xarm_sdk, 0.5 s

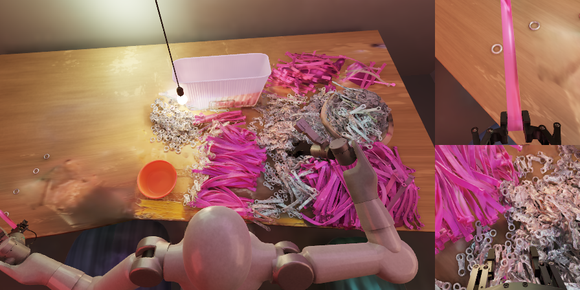R 460 -312 232, 39 41 -82, 73 -68 0, 42. L 85 883 132, 32 65 -69, 83 -54 -13, 18. Camera 55 3 1198, 39 2 -92, 3 -100 -1
right.set_servo_cartesian([459.8, -311.7, 232.4, 179.7, -34.5, 47.0])
right.set_gripper_position(507)
left.set_servo_cartesian([84.6, 883.2, 132.4, -169.2, -45.5, 49.0])
left.set_gripper_position(214)

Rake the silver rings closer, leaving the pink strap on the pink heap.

right.set_servo_cartesian([459.9, -311.9, 232.2, 179.8, -34.6, 47.1])
right.set_gripper_position(514)
left.set_servo_cartesian([46.6, 897.1, 84.5, -161.7, -25.5, 58.4])
left.set_gripper_position(0)
